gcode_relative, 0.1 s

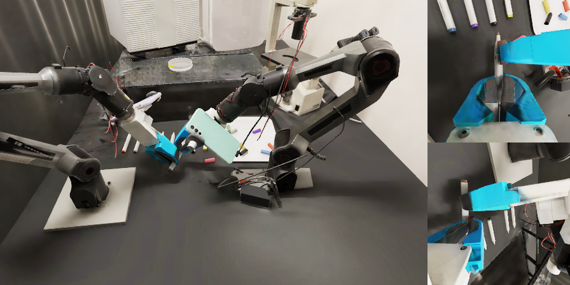R 111 21 71, 23 66 -72, 31 65 69, 9. L 69 41 57, 2 -54 -84, -33 -80 50, 10. Camera -499 -22 569, 78 -8 -62, -11 -99 -1

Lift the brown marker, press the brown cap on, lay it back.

T1 G91 G1 X0.0 Y1.0 Z1.1 A0.0 B0.0 C0.0 S0.0
T2 G91 G1 X0.0 Y0.0 Z0.0 A0.0 B0.0 C0.0 S0.0
